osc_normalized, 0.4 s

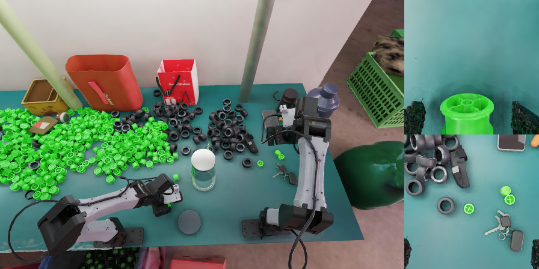R 278 -358 294, 43 2 -90, 2 -100 -1, 94. L 125 114 19, 6 -25 -97, -97 -24 0, 67. Camera -133 -38 990, 54 -3 -84, -6 -100 -1

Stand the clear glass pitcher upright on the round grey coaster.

[0.082, 0.321, -0.367, 0.277, 0.015, 0.498, -1.00, 0.097, -0.152, 0.284, -0.210, 0.039, -0.190, -0.50]
